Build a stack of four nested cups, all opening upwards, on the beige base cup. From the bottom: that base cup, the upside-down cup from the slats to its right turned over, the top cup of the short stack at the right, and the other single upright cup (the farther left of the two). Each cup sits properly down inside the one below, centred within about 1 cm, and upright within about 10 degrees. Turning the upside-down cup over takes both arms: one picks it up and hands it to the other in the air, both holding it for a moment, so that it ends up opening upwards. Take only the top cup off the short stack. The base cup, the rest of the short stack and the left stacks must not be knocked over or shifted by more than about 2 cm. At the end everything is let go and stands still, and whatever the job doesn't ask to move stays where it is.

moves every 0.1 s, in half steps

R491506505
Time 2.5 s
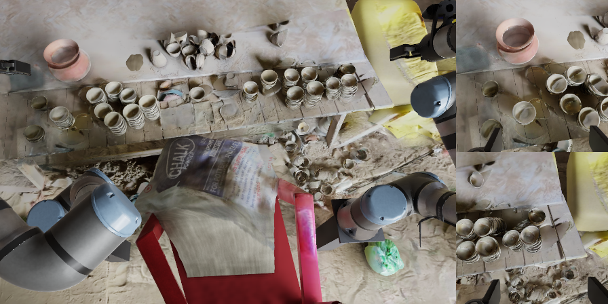C565 R628675409499586551600500502087 L344675395497586551600503502088

R483510507498498500500
R458526522494496499500
R434540534492494499500
R401560551488490496500
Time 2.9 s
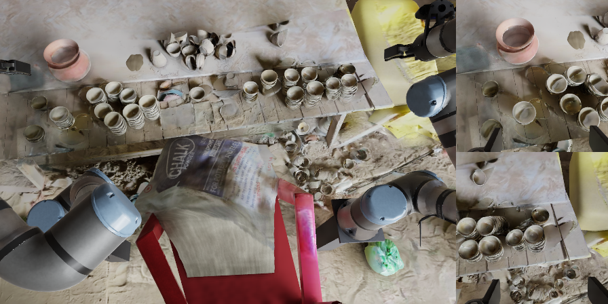C565 R624677411498587550600500503087 L344675395497586551600503502088

R373576563485488496500
R349590573483484495500
R333600581481482495500
R325606583481482495500
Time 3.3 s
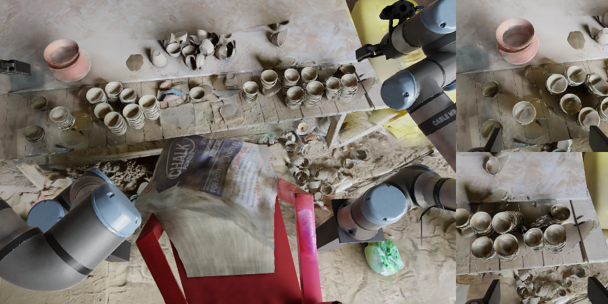C565 R610685418497590544600499508087 L344675395497586551600503502088

R320610587479482495500
R314612588479482495500
R309612591479482495500
R309612591479480495500
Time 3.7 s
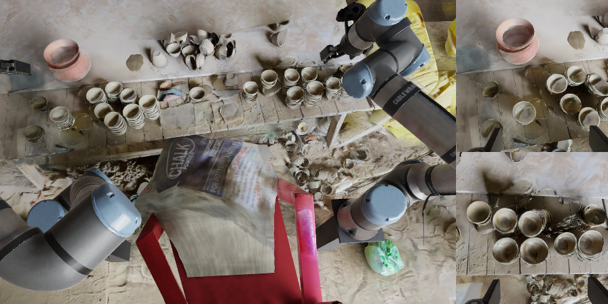C565 R588699428497593536599497516087 L344675395497586551600503502088

R309612591479480495500
R312612589479480495500
R314612590479480495500
R314612590479482495500
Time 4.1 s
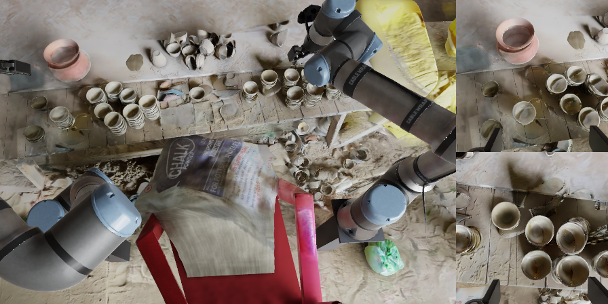C565 R566712439496596527597497524087 L344675395497586551600503502088

R314612590479482495500
R312614589479482495500
R309616591479480495500
R311616591479480495500
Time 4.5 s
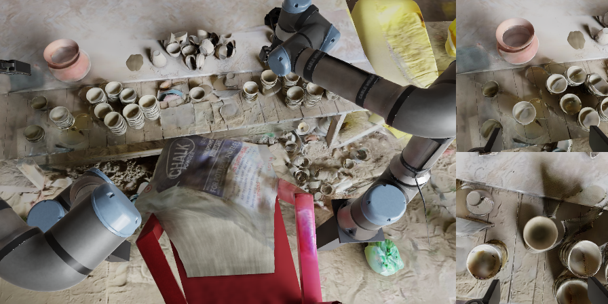C565 R541727452497599517594497533087 L344675395497586551600503502088

R312616589479480495500
R316616588479482495500
R318616586479482495500
R336618577481484495500
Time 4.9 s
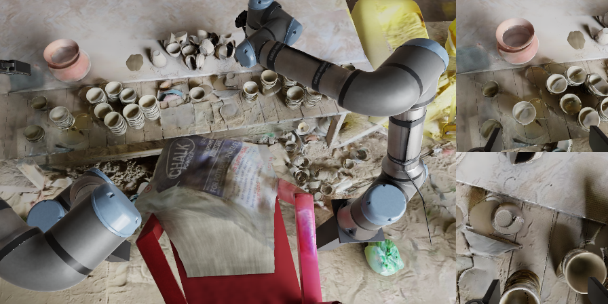C565 R518740463498600508592498540087 L344675395497586551600503502088

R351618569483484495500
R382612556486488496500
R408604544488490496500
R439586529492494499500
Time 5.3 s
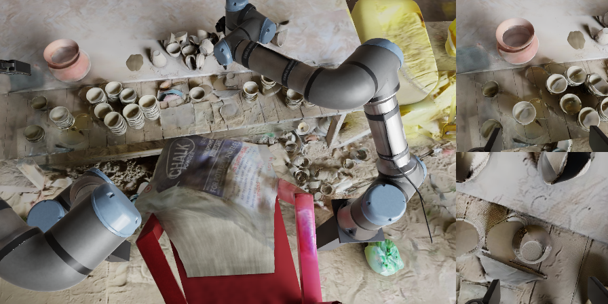C565 R503754470500600501589499545087 L344675395497586551600503502088

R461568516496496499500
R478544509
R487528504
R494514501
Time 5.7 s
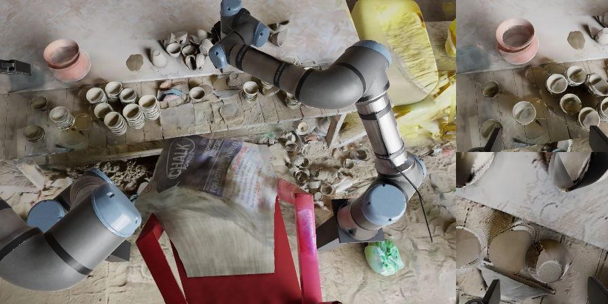C565 R500760472500600500589500546087 L344675395497586551600503502088

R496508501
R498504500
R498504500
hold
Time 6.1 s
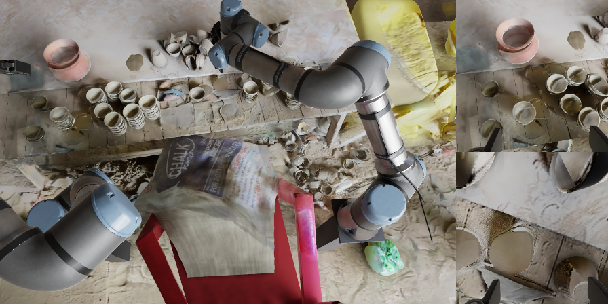C565 R500760472500600500589500546087 L344675395497586551600503502088

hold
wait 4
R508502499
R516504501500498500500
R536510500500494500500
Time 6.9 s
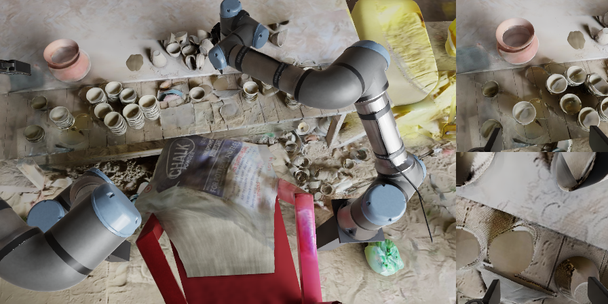C565 R500762471500600500588500547087 L344675395497586551600503502088

R555512499500492500500
R575520500500490500500
R587532498500488500500
R583546499500488500500
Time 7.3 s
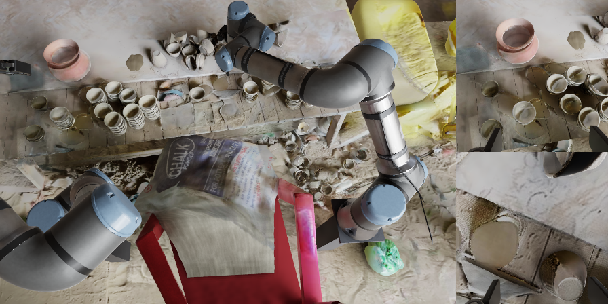C565 R508765471501600500586500550087 L344675395497586551600503502088

R575558498500490500500
R555566499500492500500
R536572500
R522564501
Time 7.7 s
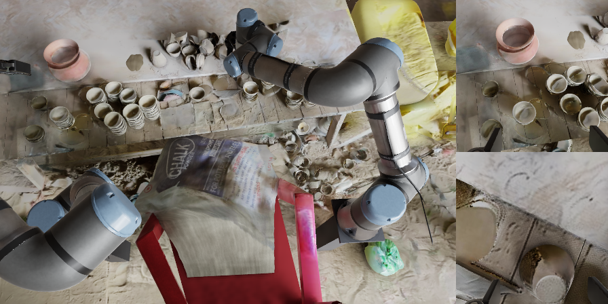C565 R515772471500600500584500554087 L344675395497586551600503502088

R514560502
R508548501
R506534501
R504524501500500500460
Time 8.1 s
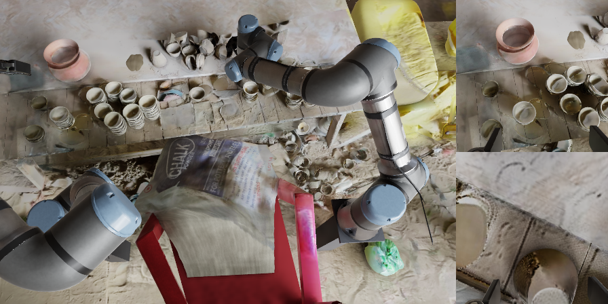C565 R516778471501600500584500554087 L344675395497586551600503502088

R504516501500500500460
R502510500500500500460
R502506502
R502502502500500500460
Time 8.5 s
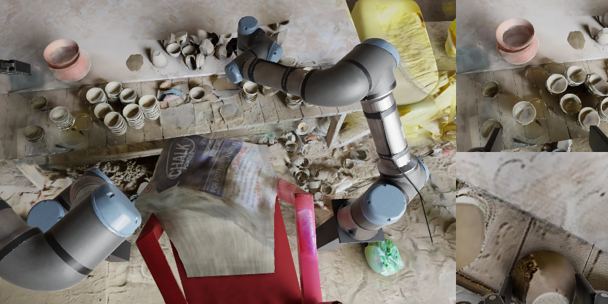C565 R516780471500600500584500554066 L344675395497586551600503502088

R502502502500500500460
R502502500500500500460 L510502504501500496500
R502502500500500500460 L519504507499500494500
R502496500 L547508520500500486500
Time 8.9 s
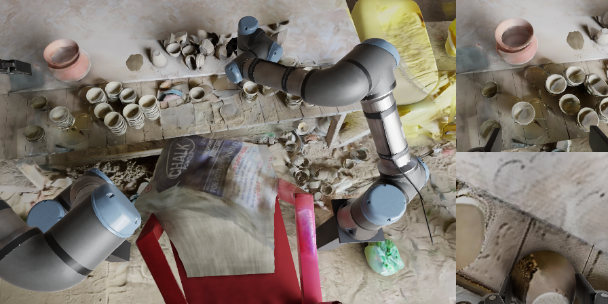C565 R516780471500600500584500554066 L345675395498586551600502502088

R502490500 L570514529500502478500
R502472500 L610520546497502465500
R502454500500500502490 L640526559497502455500
R498426500505498509490 L667532569496504447500
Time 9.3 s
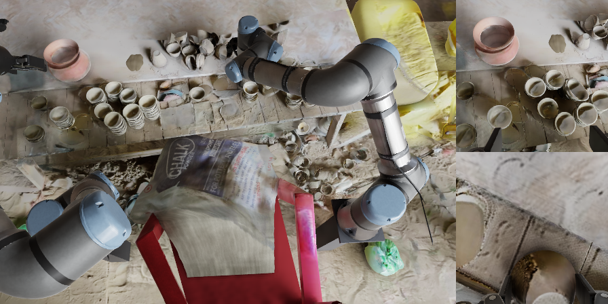C565 R516778471501600499584500554066 L356677400509586550599489501088

R492402499508494513490 L687534574497504441500
R486384496514486527490 L700538579496504437500
R483374491520480538490 L708538582497504433500
R476370488526472551490 L712538582497504433500
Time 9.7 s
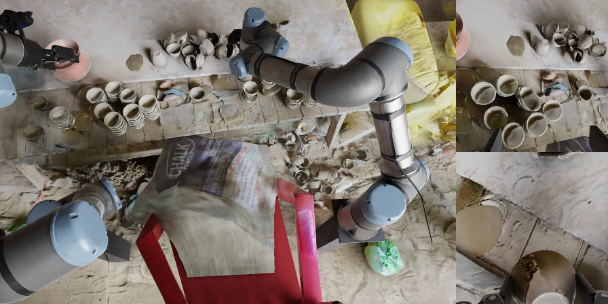C565 R515766470491600504581505558066 L379681410531581549593464500088

R472368485533466562490 L712538582497504433500
R468366483536462568490 L712538582497504433500
R467366480539460573490 L714538583497504433500
R465364478542456578490 L716538581495504432500
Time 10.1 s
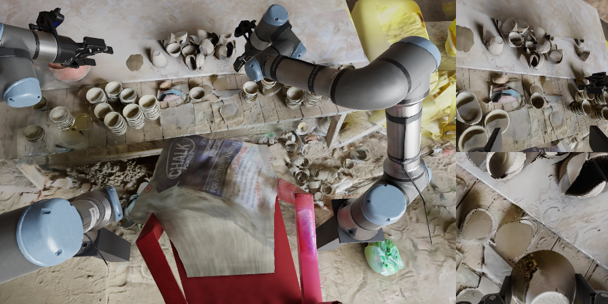C565 R511751469463592514568517571066 L405686421553569548580439499088

R463360476544456580490 L718538581495506430500
R463360476544454580490 L716538579495506430500
R466360474544454580490 L714538579497506433500
R468360475544456580490 L713538576497506433500
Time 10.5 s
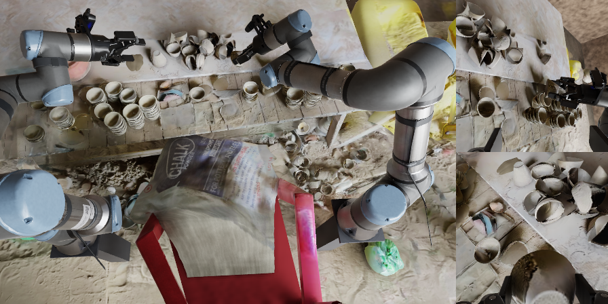C565 R506738466436574518550522584066 L427689430570554547562421499088

R468362473542456580490 L715538577497506433500
R468366471542456580490 L713540575497506433500
R470366471544454580490 L711538574497506433500
R472370471542456578490 L705538571497506433500
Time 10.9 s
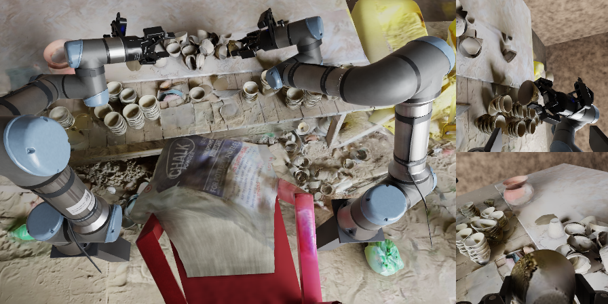C565 R501719463410541514523518596066 L455694442584531545535406499088

R474374472541456575490 L701538571496506435500
R478390472536462567490 L679536561497506441500
R482404475531466558490 L656532553498506449500
R487428480525474545490 L619526539498504461500
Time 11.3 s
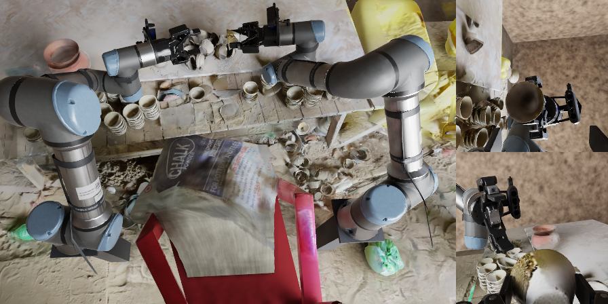C565 R498705461401512502503507600066 L477698451590509543511401499088

R490446484519480533490 L590520531498502471500
R496466489513488520490 L558514519499502482500
R497480493508492511490 L535508512500500488500
R498488498503496507490 L517504507499500494500
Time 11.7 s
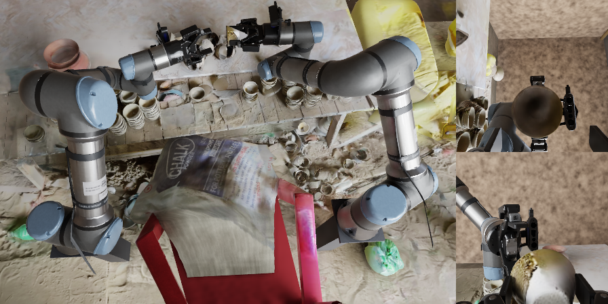C565 R497700459400501496496501600066 L486699453591501542501400500088

R500494500 L510502504
R500496500 L504502503
hold
hold
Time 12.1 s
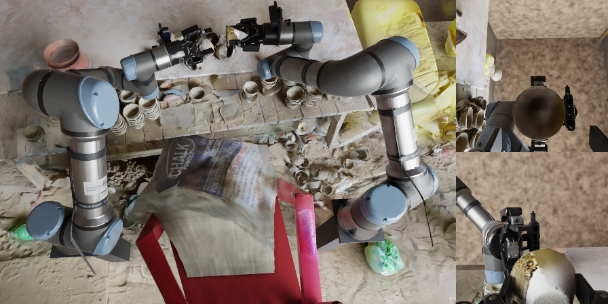C565 R497700459400500495495500600066 L486700454591500542500400500088

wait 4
L506500501
L512502504
L526504512
L540506518
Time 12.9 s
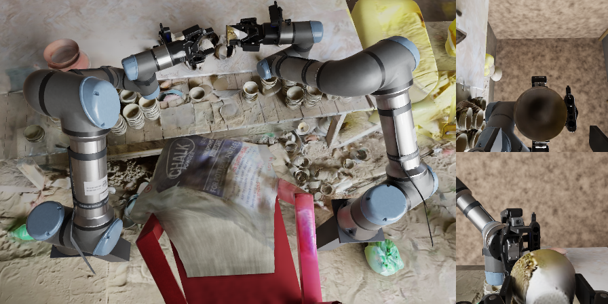C565 R497700459400500495495500600066 L488700454591500542500400500088

L554506527
L566506533
L564506530
L558504528
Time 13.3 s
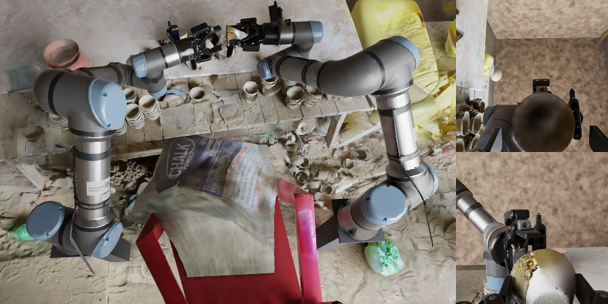C565 R497700459400500495495501600066 L495700458591500542500400500088

L543504521
L532502515
L521502509500500500460
L515502506500500500460
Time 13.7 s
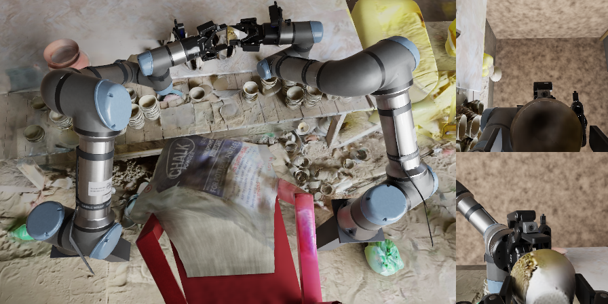C565 R497700459400500495495501600066 L499701460591500542500400500087

L510502504500500500460
L506500503
L504502503500500500460
L502502500500500500460
